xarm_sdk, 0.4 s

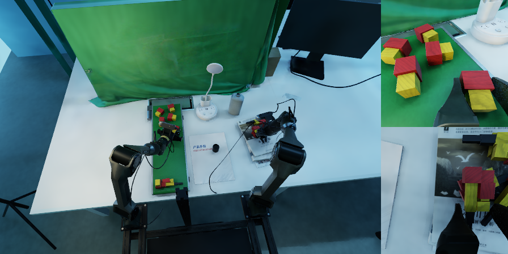R 338 -401 81, 22 18 -96, 29 -95 -12, 49. L 429 75 55, 78 -38 -50, -45 -90 0, 48. Camera -173 15 1040, 53 -3 -85, -8 -100 -2
right.set_servo_cartesian([337.7, -400.8, 80.7, -172.9, -14.9, 14.9])
right.set_gripper_position(421)
left.set_servo_cartesian([429.1, 75.5, 54.8, -179.8, -60.0, -26.6])
left.set_gripper_position(412)

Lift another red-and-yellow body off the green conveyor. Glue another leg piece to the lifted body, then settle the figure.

right.set_servo_cartesian([339.4, -400.2, 78.2, -172.9, -14.4, 15.0])
right.set_gripper_position(349)
left.set_servo_cartesian([429.2, 75.7, 54.0, -179.8, -59.9, -26.6])
left.set_gripper_position(403)
